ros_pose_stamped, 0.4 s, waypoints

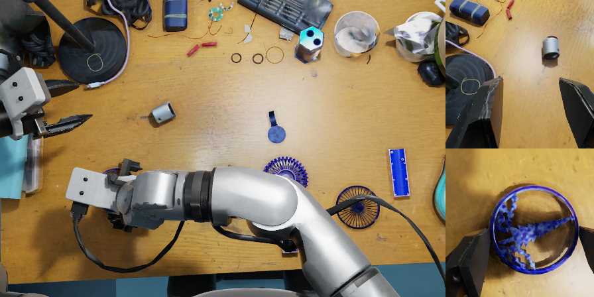R 188 214 15, 13 48 -87, 96 -27 -1, 74. L 321 242 114, 33 -72 -62, -91 -41 -1, 47. Camera 165 -4 714, 12 5 -99, -4 -100 -6
right_pose: {position: {x: 0.1885, y: 0.2135, z: 0.0151}, orientation: {x: -0.771, y: -0.583, z: -0.204, w: 0.158}}
right_gripper: {position: 0.0741}
left_pose: {position: {x: 0.3214, y: 0.2422, z: 0.1136}, orientation: {x: 0.753, y: -0.491, z: 0.370, w: 0.235}}
left_gripper: {position: 0.0466}

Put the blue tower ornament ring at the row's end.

right_pose: {position: {x: 0.1881, y: 0.2137, z: 0.0312}, orientation: {x: -0.771, y: -0.583, z: -0.204, w: 0.158}}
right_gripper: {position: 0.0798}
left_pose: {position: {x: 0.3213, y: 0.2420, z: 0.1136}, orientation: {x: 0.752, y: -0.491, z: 0.370, w: 0.236}}
left_gripper: {position: 0.0456}
